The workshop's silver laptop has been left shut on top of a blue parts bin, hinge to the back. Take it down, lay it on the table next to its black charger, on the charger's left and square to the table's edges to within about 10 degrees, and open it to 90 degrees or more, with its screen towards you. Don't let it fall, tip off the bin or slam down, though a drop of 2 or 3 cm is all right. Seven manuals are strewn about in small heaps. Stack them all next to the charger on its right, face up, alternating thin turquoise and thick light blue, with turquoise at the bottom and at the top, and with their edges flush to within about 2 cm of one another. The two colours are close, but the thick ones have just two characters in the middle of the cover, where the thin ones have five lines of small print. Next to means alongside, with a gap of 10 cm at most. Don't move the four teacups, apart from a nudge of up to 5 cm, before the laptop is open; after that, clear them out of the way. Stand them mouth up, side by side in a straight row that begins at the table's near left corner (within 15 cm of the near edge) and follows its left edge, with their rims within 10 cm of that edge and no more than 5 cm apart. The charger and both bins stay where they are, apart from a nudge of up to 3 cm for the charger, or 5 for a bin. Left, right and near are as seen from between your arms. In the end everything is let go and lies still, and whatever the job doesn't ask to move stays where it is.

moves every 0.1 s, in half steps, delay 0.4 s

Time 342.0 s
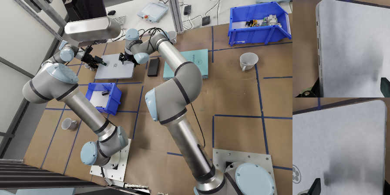C557 R390699431452587508586549484088 L337699439548587491586451485088

R494538499 L504544501
R493538497 L504544501
R493536497 L504544501
R493536497 L504542501
R493534497 L504540501
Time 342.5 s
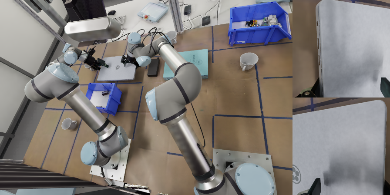C557 R390706431452587508586549484088 L337706439548587492586451485088

R493530497 L504536501
R493522497 L504528501
R493520497 L504526501
R493518497 L504524499
R493516497 L504524499
